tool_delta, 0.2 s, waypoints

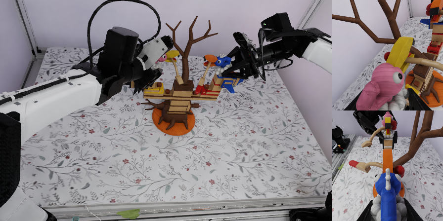R 249 442 553, -88 47 -9, -10 1 99, 42. L 30 437 531, 53 39 76, 65 39 -65, 58. Camera 699, 12 77 63, 99 -15 0

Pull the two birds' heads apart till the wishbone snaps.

R500500500500500500496 L497501500499498500495
